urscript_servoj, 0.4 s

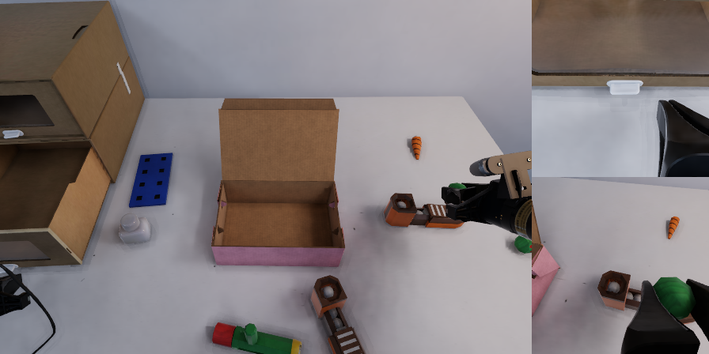R joints -18 75 -32 -86 -27 73, 350 -300 137, 79 18 -58, 21 -98 -1, 32. L joints 64 94 -27 91 -44 -38, 240 484 36, 74 3 -68, 4 -100 -1, 0. Camera 10 31 575, 65 1 -76, -1 -100 -1
servoj([-0.3196, 1.3033, -0.5649, -1.5032, -0.4714, 1.2737]) # right
rq_move(174) # right
servoj([1.1118, 1.6326, -0.4683, 1.5852, -0.7645, -0.6561]) # left
rq_move(255) # left

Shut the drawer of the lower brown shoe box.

servoj([-0.2703, 1.3027, -0.5761, -1.4699, -0.4317, 1.2670]) # right
rq_move(205) # right
servoj([1.1118, 1.6345, -0.4683, 1.5880, -0.7675, -0.6561]) # left
